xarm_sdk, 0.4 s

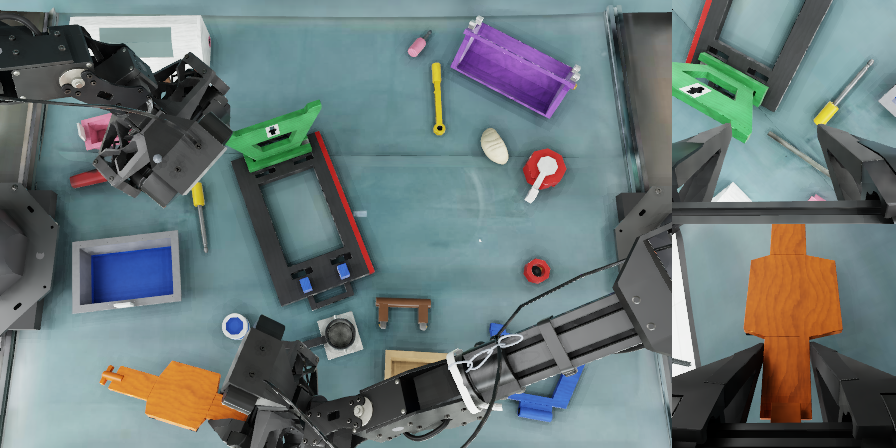R -186 127 86, 0 79 -61, 89 -28 -37, 29. L 95 154 159, -2 -31 -95, -73 65 -20, 59. Camera -155 2 783, 26 0 -97, 1 -100 0
right.set_servo_cartesian([-185.6, 126.9, 86.1, -148.6, -44.7, 49.1])
right.set_gripper_position(386)
left.set_servo_cartesian([94.7, 154.1, 158.7, -168.3, -14.1, -134.6])
left.set_gripper_position(766)

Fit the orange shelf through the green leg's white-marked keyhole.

right.set_servo_cartesian([-190.2, 107.7, 120.0, -130.8, -30.3, 38.5])
right.set_gripper_position(0)
left.set_servo_cartesian([136.7, 136.9, 184.8, -165.1, -24.9, -119.1])
left.set_gripper_position(780)
